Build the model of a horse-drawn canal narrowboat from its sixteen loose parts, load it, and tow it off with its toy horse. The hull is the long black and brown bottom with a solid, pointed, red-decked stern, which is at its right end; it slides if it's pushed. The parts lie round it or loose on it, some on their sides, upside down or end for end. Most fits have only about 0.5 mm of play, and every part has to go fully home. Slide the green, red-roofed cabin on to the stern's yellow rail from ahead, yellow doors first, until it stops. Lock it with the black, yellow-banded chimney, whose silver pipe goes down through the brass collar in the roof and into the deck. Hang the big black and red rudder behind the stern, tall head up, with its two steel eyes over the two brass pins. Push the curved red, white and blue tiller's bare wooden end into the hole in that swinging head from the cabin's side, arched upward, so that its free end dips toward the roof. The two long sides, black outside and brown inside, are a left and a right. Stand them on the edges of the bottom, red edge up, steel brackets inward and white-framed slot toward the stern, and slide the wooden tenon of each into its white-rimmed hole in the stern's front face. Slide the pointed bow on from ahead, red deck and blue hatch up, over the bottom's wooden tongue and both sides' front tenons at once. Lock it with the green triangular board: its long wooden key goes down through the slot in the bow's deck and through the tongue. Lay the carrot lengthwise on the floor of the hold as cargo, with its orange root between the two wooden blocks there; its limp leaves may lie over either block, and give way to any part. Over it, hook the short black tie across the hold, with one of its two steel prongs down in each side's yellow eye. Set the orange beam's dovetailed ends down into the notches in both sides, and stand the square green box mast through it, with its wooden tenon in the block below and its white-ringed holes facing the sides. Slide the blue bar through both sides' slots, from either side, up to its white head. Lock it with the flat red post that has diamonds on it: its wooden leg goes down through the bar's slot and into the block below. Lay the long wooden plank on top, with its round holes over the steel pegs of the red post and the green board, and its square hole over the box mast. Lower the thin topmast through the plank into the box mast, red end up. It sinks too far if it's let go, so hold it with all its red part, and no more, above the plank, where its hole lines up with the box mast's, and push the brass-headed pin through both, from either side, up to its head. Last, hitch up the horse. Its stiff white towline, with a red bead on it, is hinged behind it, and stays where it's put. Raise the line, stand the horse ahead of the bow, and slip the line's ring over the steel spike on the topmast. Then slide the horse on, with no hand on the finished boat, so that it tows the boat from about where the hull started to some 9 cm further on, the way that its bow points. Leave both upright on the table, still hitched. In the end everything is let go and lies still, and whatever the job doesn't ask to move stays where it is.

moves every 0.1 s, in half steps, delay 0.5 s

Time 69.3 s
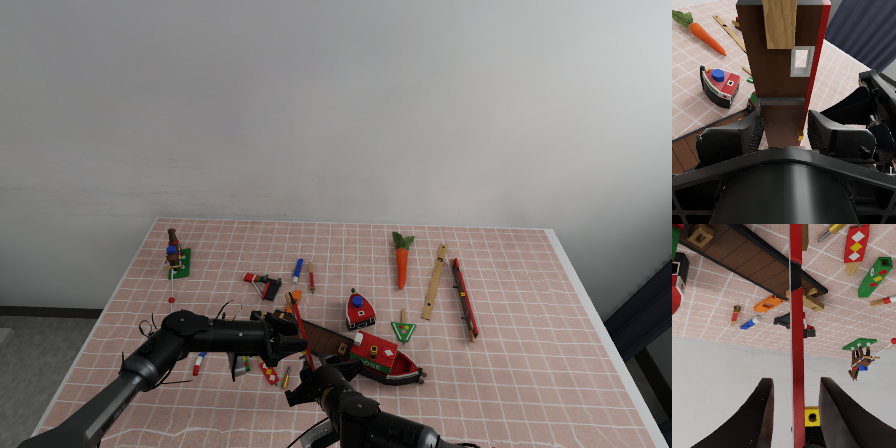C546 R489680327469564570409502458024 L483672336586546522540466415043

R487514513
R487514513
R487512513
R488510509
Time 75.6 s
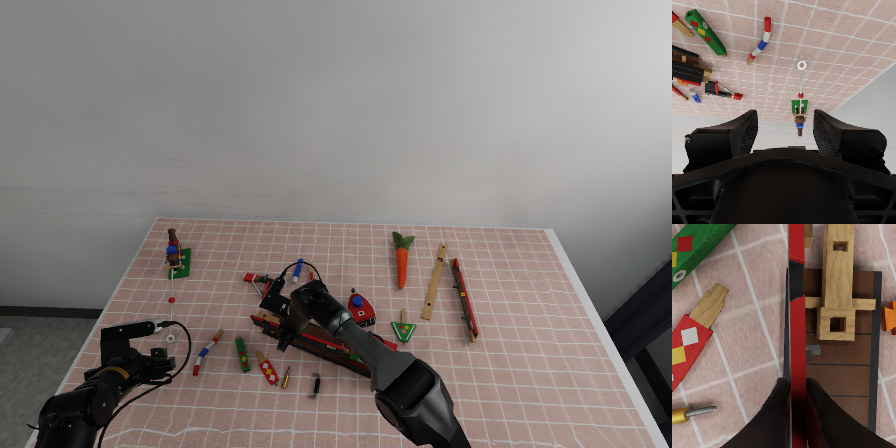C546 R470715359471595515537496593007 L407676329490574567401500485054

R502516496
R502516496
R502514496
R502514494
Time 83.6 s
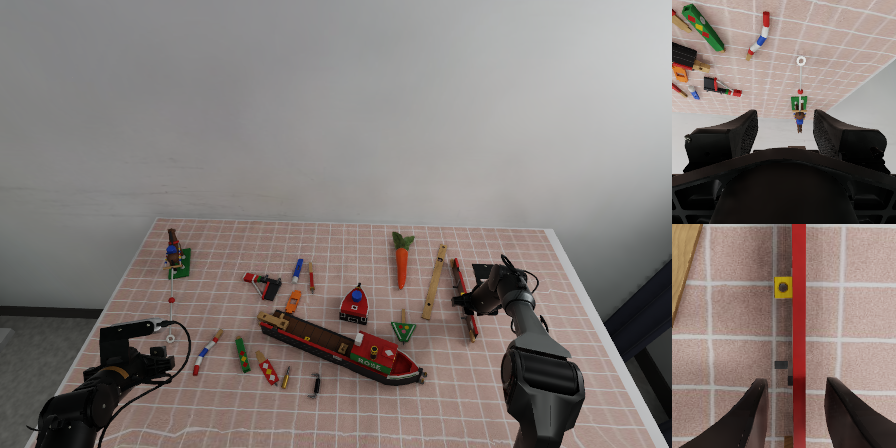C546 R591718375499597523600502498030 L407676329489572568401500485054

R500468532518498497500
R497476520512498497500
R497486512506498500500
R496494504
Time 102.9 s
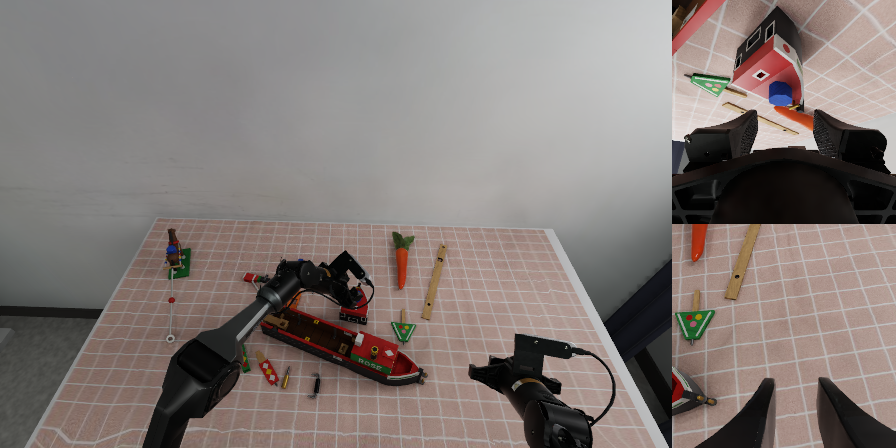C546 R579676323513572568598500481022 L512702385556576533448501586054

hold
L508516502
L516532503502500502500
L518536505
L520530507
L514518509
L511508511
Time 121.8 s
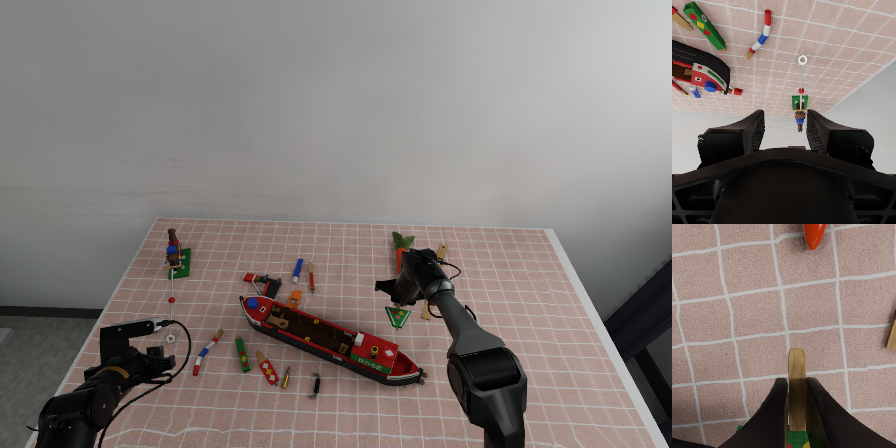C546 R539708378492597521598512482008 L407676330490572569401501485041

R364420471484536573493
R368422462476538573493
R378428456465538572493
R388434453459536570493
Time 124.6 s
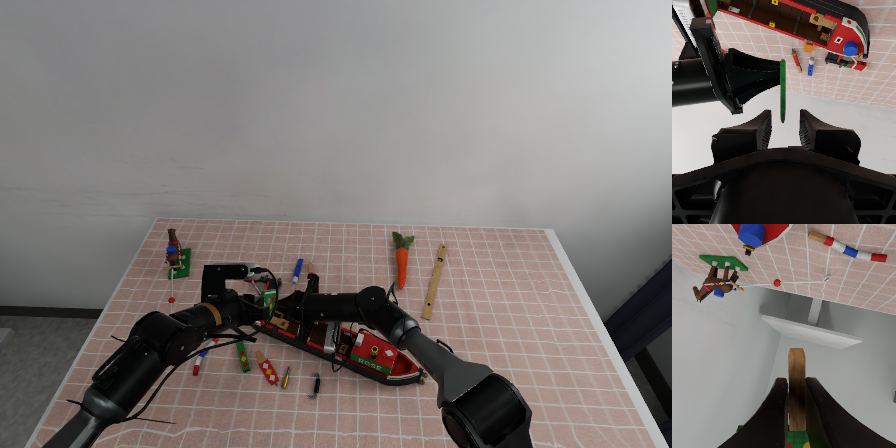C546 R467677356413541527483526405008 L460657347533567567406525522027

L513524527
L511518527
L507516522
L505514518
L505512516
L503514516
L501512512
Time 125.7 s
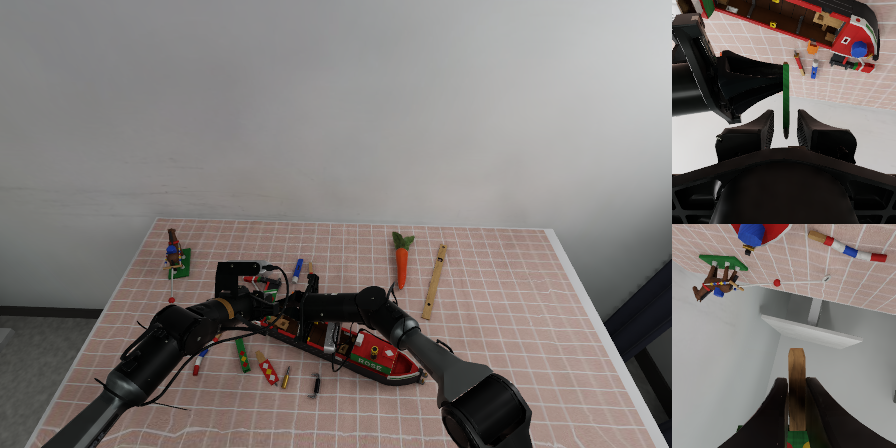C546 R467677356413541527483526405008 L464662352534567566406525523022

L496504504
L496504502
L498504502
L498504502
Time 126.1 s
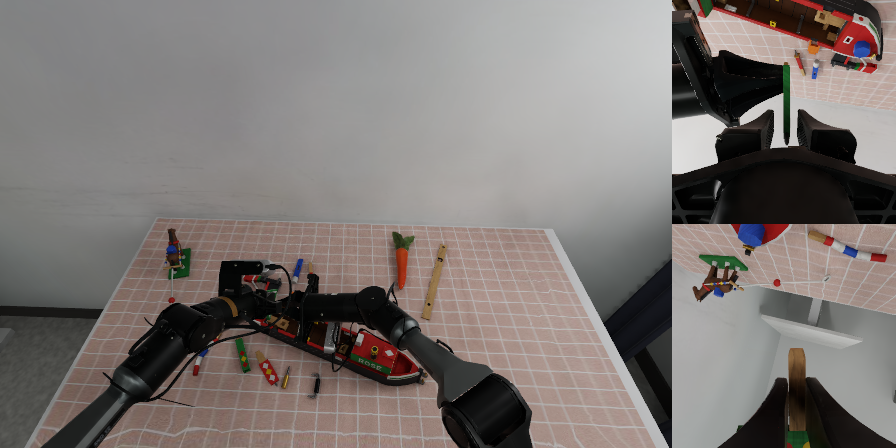C546 R467677356413541527483526405008 L465663354534567566406525523022

L498502502
hold
L498500500500498498478
L498500500500498498478
L498500500500500498492
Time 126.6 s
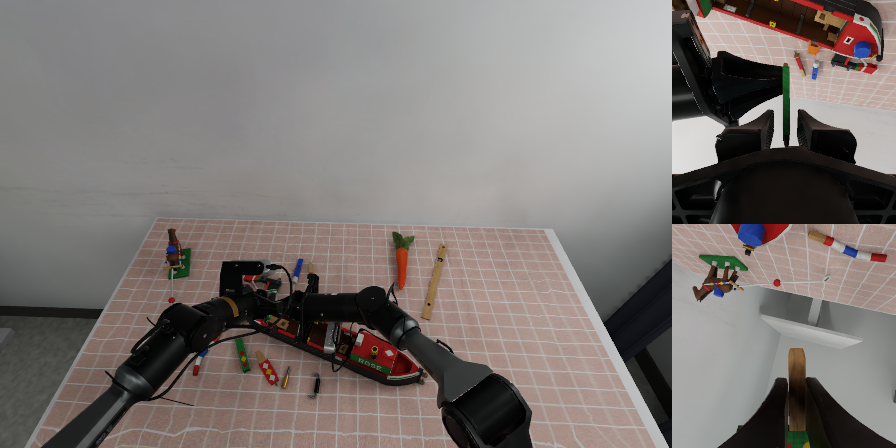C546 R467677356413541527483526405008 L465664354534567566406525523022

L500498500500500498495
L502498500500500500495
L502498500500500500495
hold
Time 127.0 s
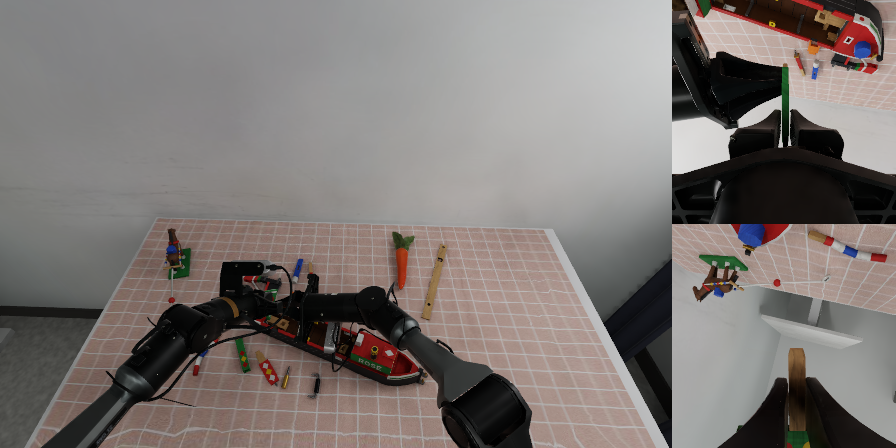C546 R467677356413542527483526405008 L464664354534567566406525523007

hold
hold
hold
R500500500500500500514
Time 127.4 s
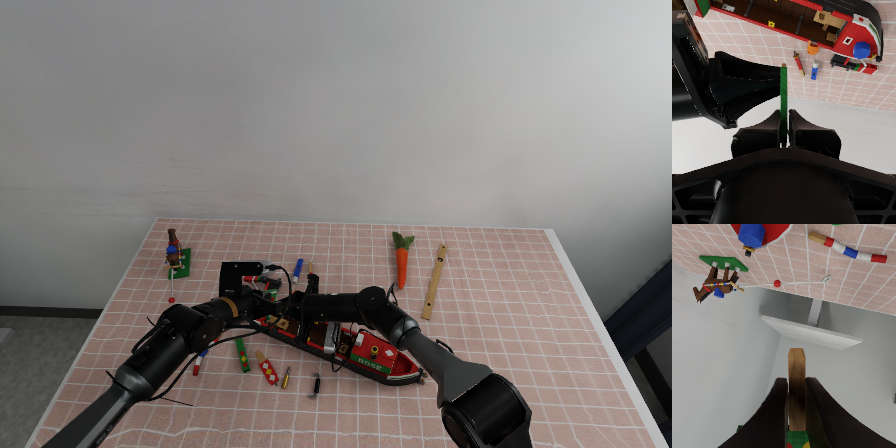C546 R467678356413542527483526405008 L464665355534567566406525523006

R500502502500502500514
R520492495500502500509
R542482490
R547474488506498498500
R548470492512496497500
R532476504526488495500
R519482513538482492500
R509486524551476487500
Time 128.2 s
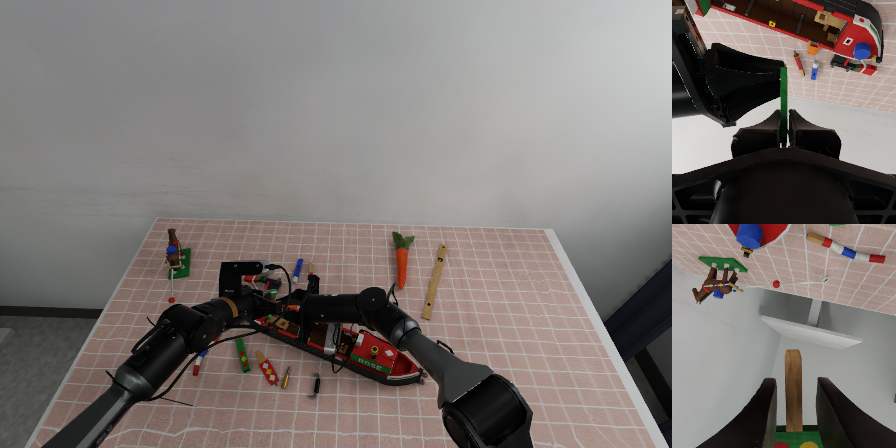C546 R468678355413542527483525405021 L464665355534567566406526522006

R501486530561474485500
R500494534567472483500
R502500536573468482500
R504506538575468480500
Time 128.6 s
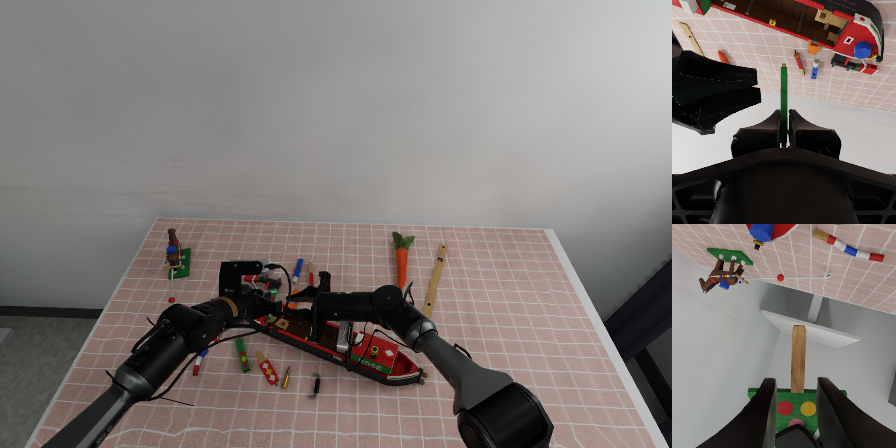C546 R474673354413540527486533407021 L464664355534567566406526522006

R504508538577468480500
R504512538577468482500
R506516536577466482500
R508522534577466482500 L488528533495506514495
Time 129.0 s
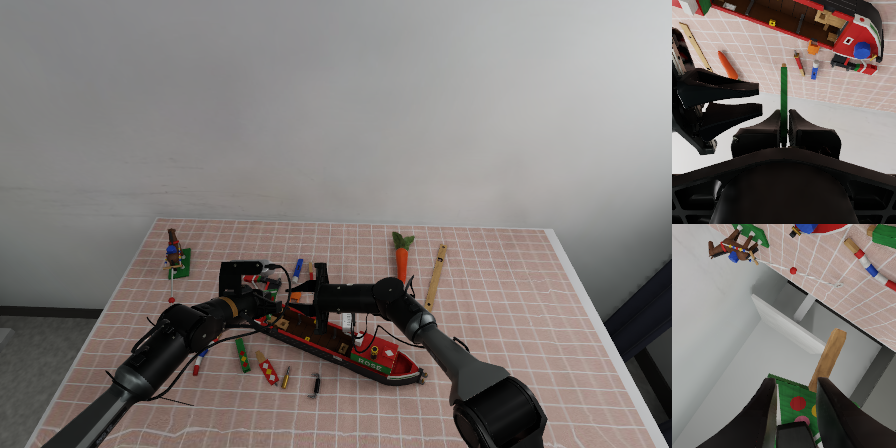C546 R474671359411537527502562421021 L464664355534567566406526522006

R508526534577468482500 L477554565489512529495
R510532532577468482500 L464582590484518537495
R510536532577466482500 L455596596480520539495
R512544531577466484500 L450598589480522535495
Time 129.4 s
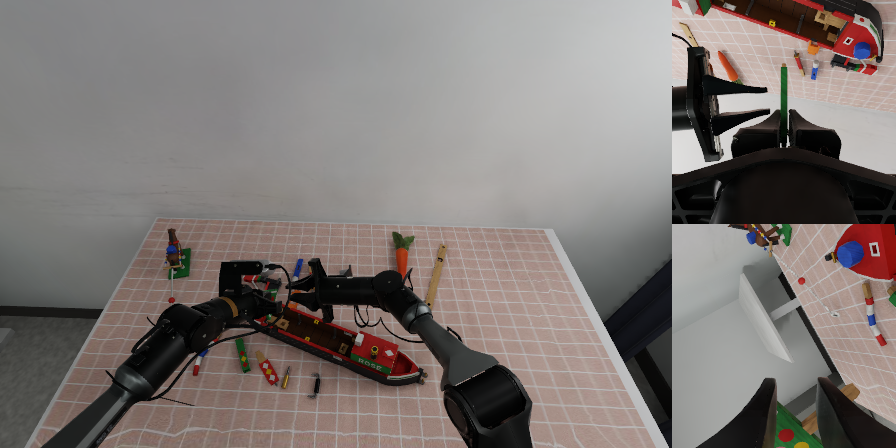C546 R474674364410536525523587455021 L464664355534567566406526522006

R513548529577466484500 L450594579479524529495
R515552527573466486500 L464582550487518519495
R515554525571468486500 L481572525492510508495
R513552521564470489500 L494542508
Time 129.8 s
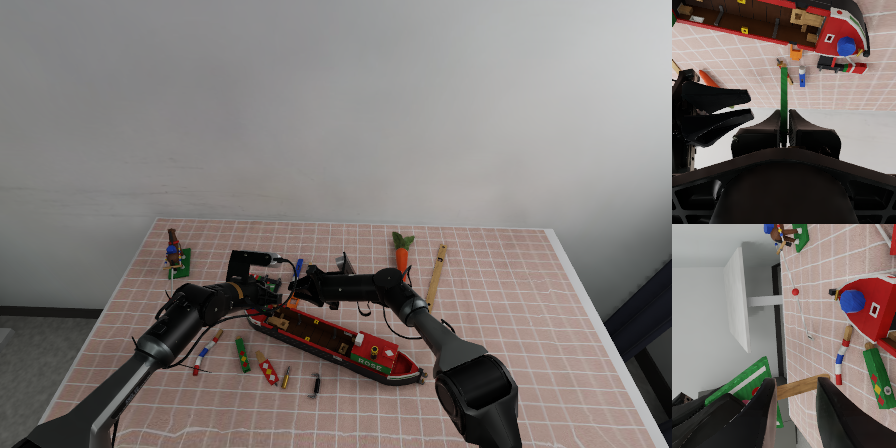C546 R475680369409535521536593500021 L460674366527576559405512528006

R513550519560472489500 L502518504
R511530511538482494500 L502504500
R506510508522490499500
R504494506510496502500
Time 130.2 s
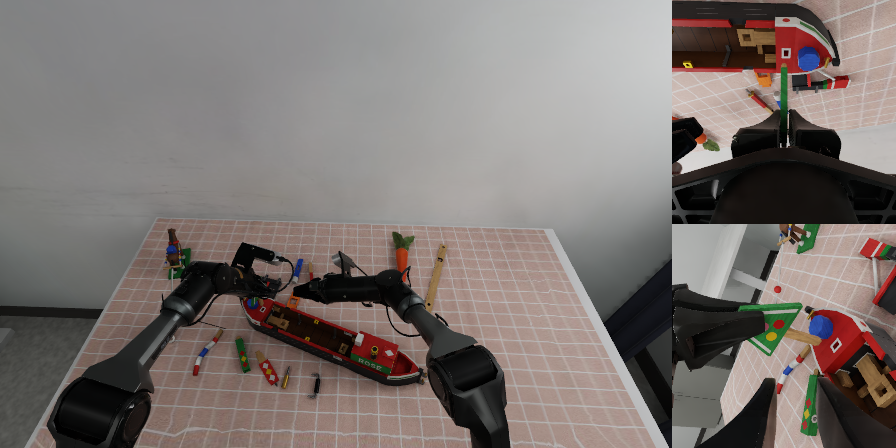C546 R477690373408536517540581543021 L452690378520586548408500539006

R502490504
R504492504
R504494504
R504494504
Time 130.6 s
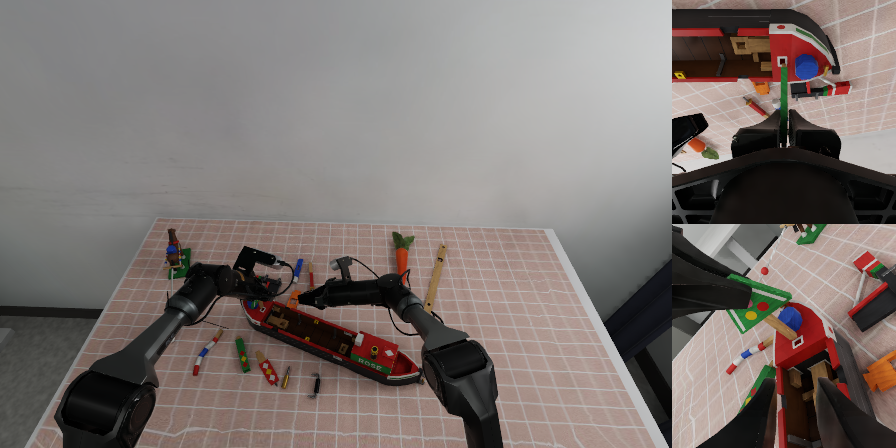C546 R478698375408536514536564568021 L452693379520586547408499540006

R502496502
hold
hold
hold
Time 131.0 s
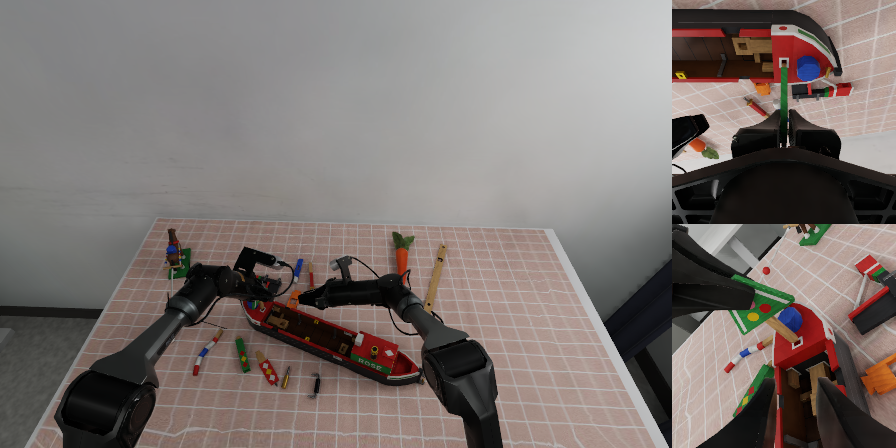C546 R478698375408536514534562570021 L452694378520586547408500540006

hold
L498498498
L498498496498500498495
L500502498
L498506500
L498508500
L498512500
L498514502
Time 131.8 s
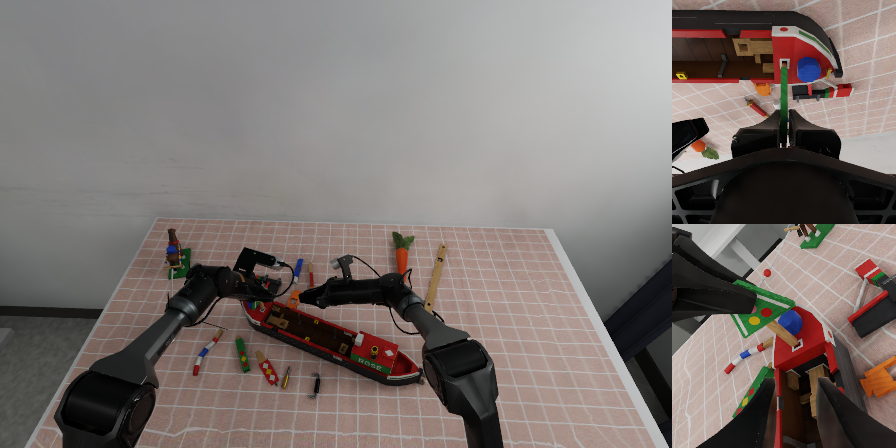C546 R479697376407535514534562571021 L452694378520586547408500539006

L498514502
L498512502
L498512502
L498512502
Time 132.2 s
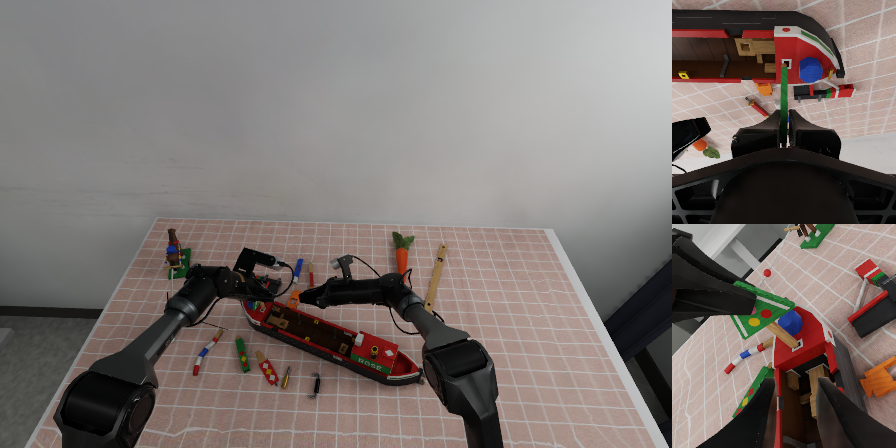C546 R479697376407535514534562571021 L453694378521586546408501540006

L498512502
L498510500
L498510500
L498508500
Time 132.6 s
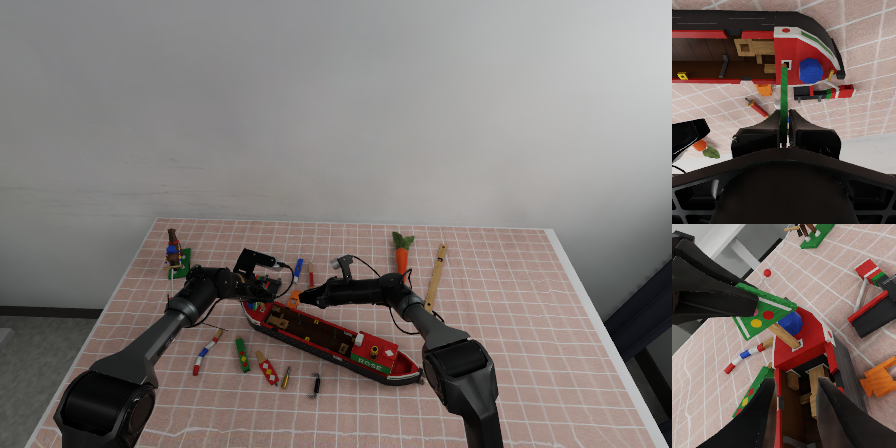C546 R479697376407535514534562571021 L453695378521586547408501540006

L498508500
L498508500
L498508500
L498508500
L498506500
L498506500
L498506500
L498506500
L500504500
L500504500
L500504500
L500504500
L500504500
L500504498
L500504498
L500488498
L502474498500502502495
L502478498
L500482496
L502484496
L502486496
L502486496
L502484496
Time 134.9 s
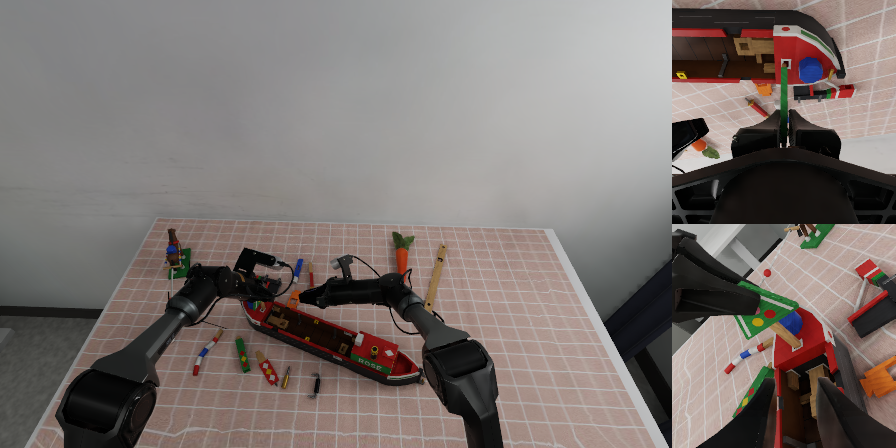C546 R479697376407535514534562571021 L453695379522586546408502540006

L502484496
L502484496
L502486496
L502486496
L502488498
L502488498
L502488498
L502490500
L502488502
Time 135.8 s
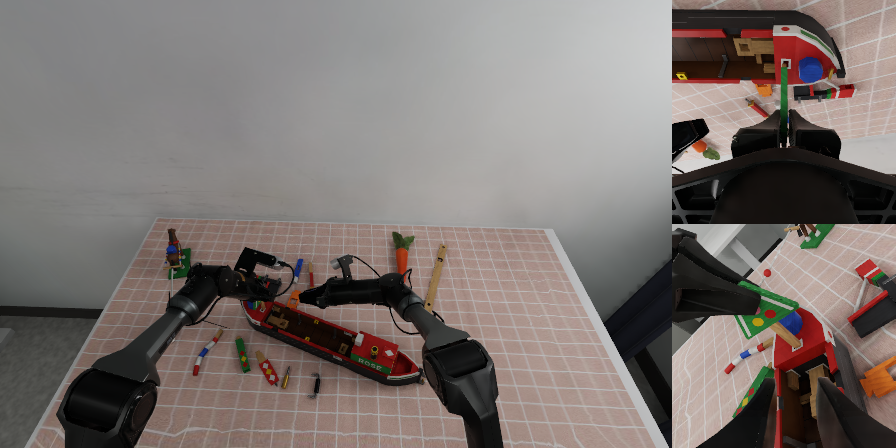C546 R479697376407535514534562571021 L453695379521586546408501540006

L502490502
L502492502
L502494504
L502496504
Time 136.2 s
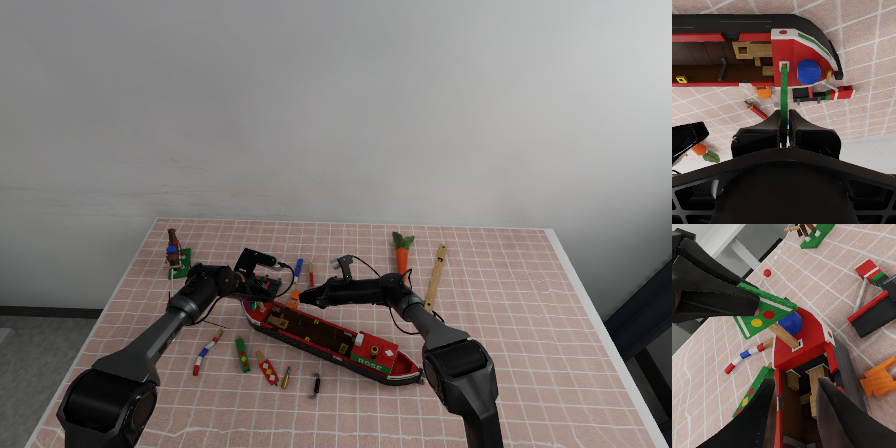C546 R479697376407535514534562571021 L452695378520587545409500541006

L502496504
L502498504
L502498504
hold
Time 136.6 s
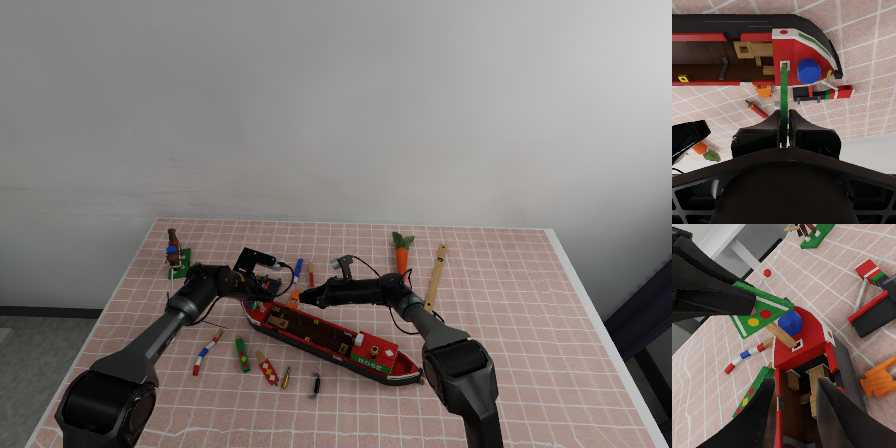C546 R479697376407535514534562571021 L452694378520587545409500541006

hold
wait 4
L496502498
L492502496
L494506496
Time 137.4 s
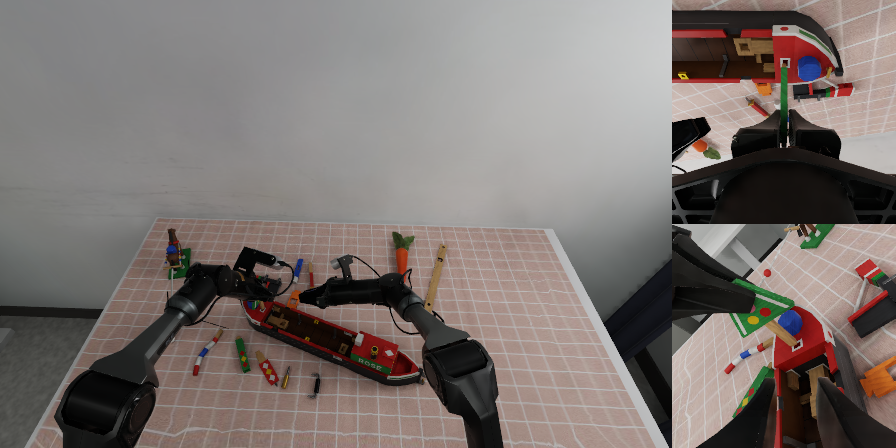C546 R479697376407535514534562571021 L452694378521586546408501540006

L494512496498498500495
L494514496
L494516494
L496520496
L496520496
L496518496
L496518494
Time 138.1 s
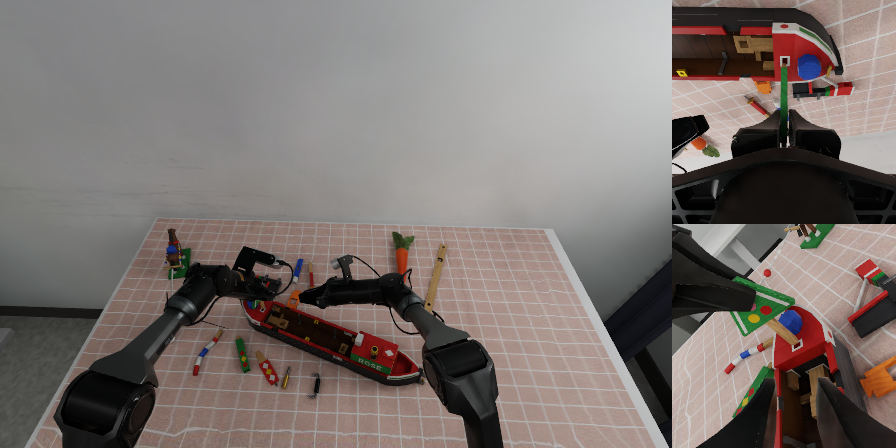C546 R479697376407535514534562571021 L452694379521586547408501540006

L496518494
L496518494
L496514496
L498510498
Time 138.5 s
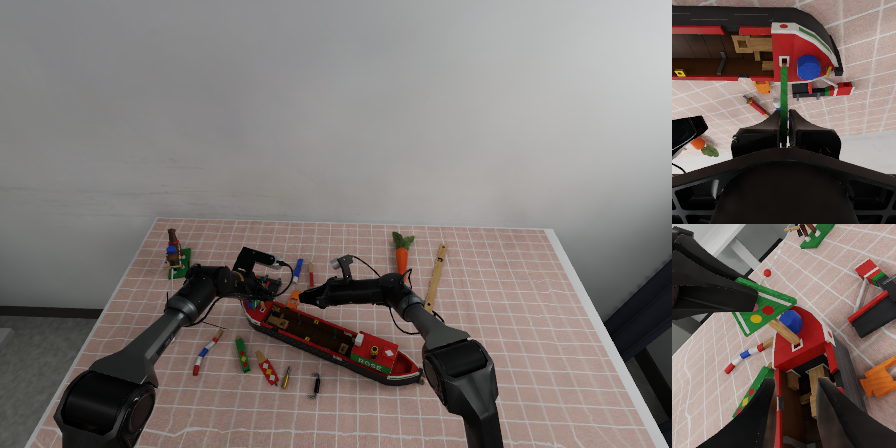C546 R479697376407535514534562571021 L452694379521585548408501539006

L498508498
L500506498
hold
hold
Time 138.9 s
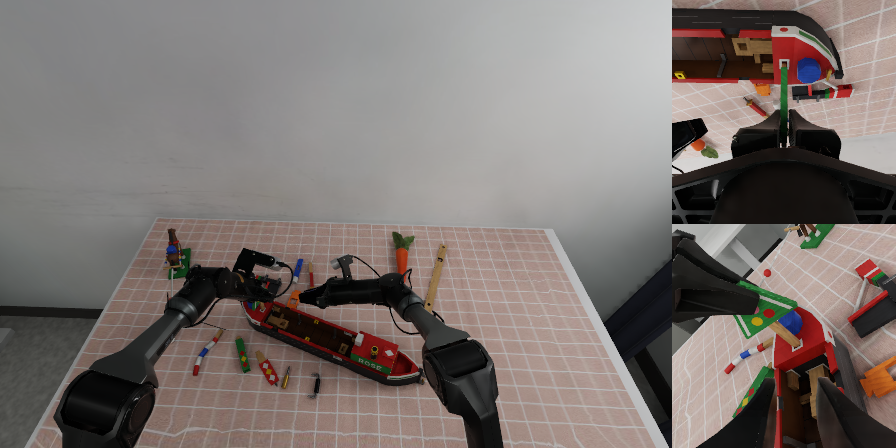C546 R479697376407535514534562571021 L452695378521586547408501539006

hold
L502508500500502502495
L504512500
L504522500
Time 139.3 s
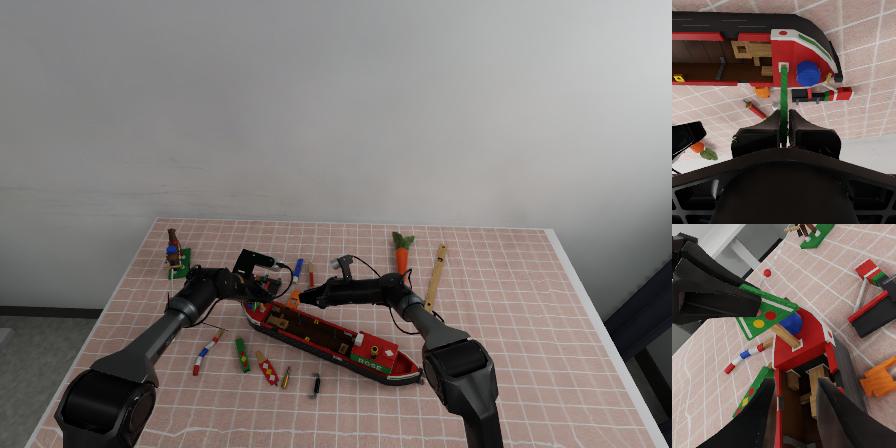C546 R479697376407535514534562571021 L452696378521586547408501539006

L504526502
L502530502
L502528500
L504520500
L504516500
L504516500
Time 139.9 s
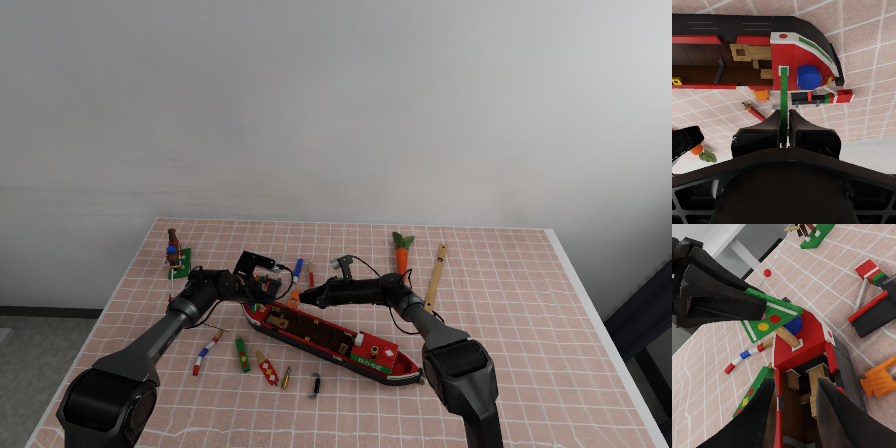C546 R479697376407535514534562571021 L452698379521586547408501539006

L504516500
L504512500
L504514500
L502520500
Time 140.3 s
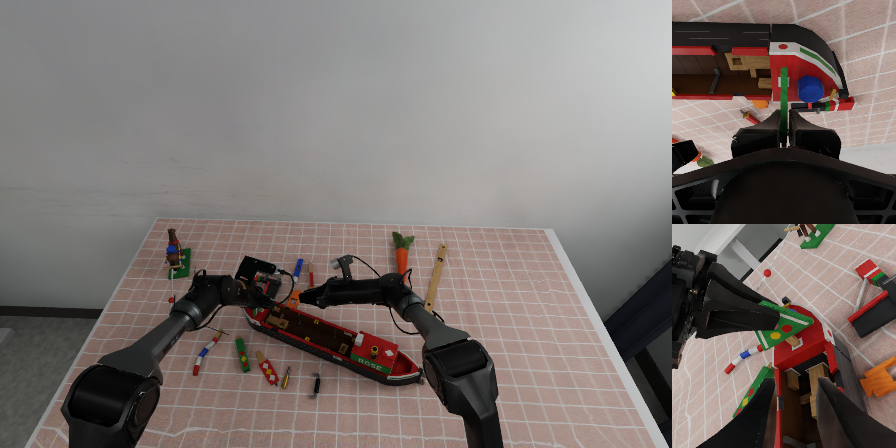C546 R479697376407535514534562571021 L452702379520586546408501539006

L502518500
L502516500
L502512500
L502504500
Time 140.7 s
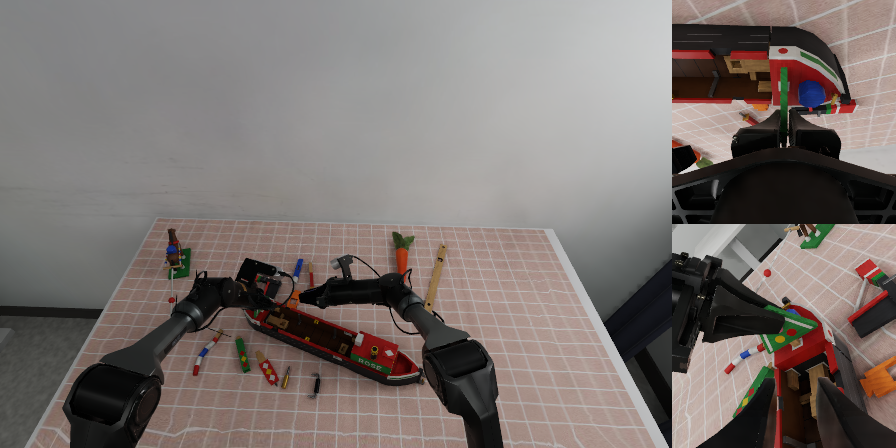C546 R479697376407535514534562571021 L452704379521586547408501539006

hold
hold
R520530505489506483506 L500496502502502502516
R543560510480510465506 L498492502504502502516
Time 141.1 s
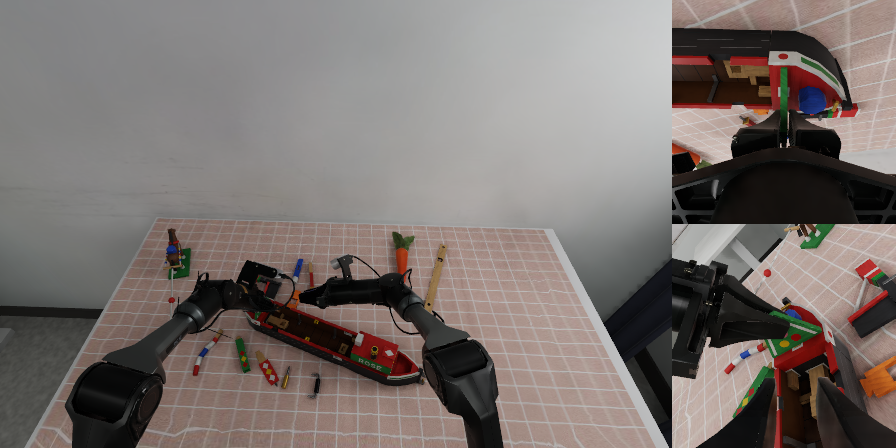C546 R479697376407535514534562571021 L452706378521586546408501539006

R577584524471522447509 L494470496504502502511
R604592539471530437507 L489450489
R625586554477542433510 L489428481
R637578563483550433507 L489414477
R646562571491556436509 L487402485504498500500
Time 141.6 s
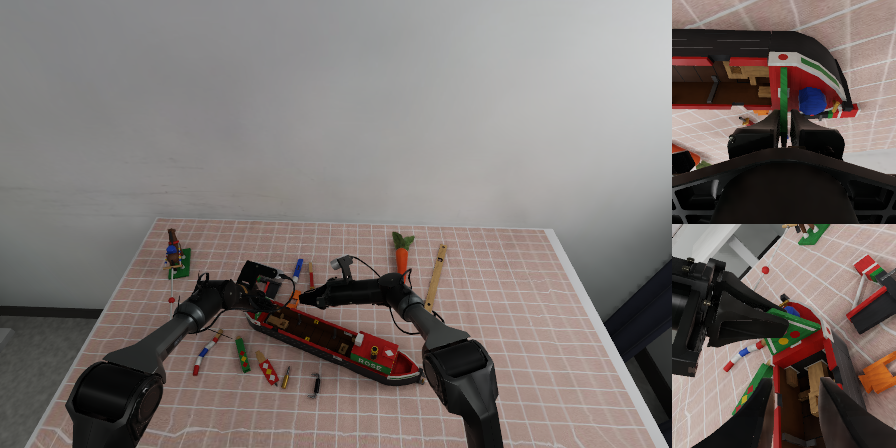C546 R480699375409539513537562569025 L452706379521586547408501539014

R650544579497558442506 L486396493506494498500
R652522583507560448509 L472390493512490495500
R654506585514560451507 L456388492518486495500
R650486587522560455505 L439380483522482495500
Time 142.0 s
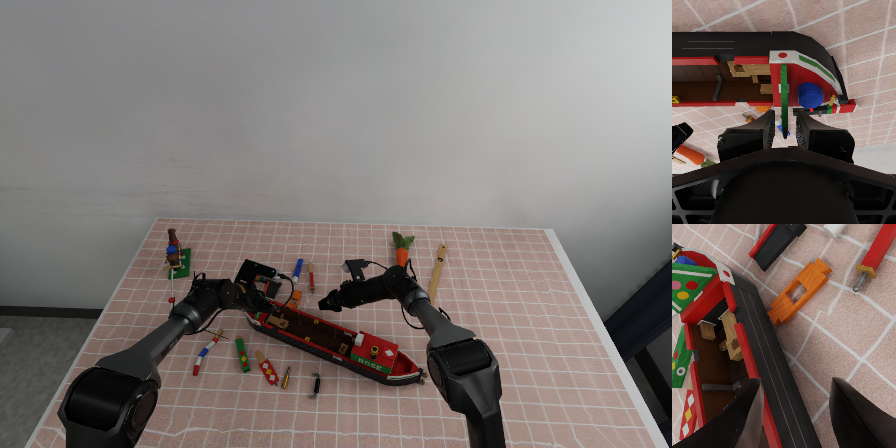C546 R495713379429569516565555552037 L451702376520586546409500541020

R646470587528558459500 L427372478526478493500
R632458582532552466500 L416374458526474493500
R620452574535546472500 L407382444526470493500
R585474562529532481500 L404404423520468495500
